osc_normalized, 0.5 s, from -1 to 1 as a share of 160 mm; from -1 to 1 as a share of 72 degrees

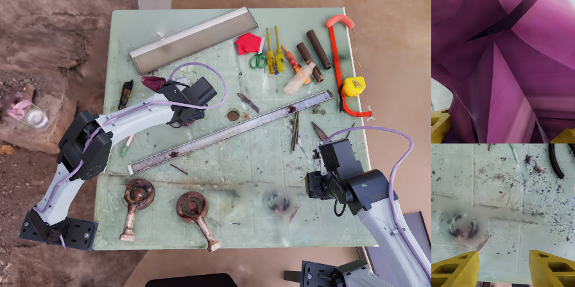R 227 -289 159, 26 7 -96, 28 -96 1, 39. L 418 119 26, 38 14 -92, 39 -92 2, 64. Camera -15 -58 1051, 32 6 -95, 17 -98 0

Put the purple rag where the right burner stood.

[0.356, -0.686, 0.117, 0.003, -0.030, -0.110, 0.14, 0.007, -0.009, 0.054, -0.011, -0.011, 0.001, 0.51]
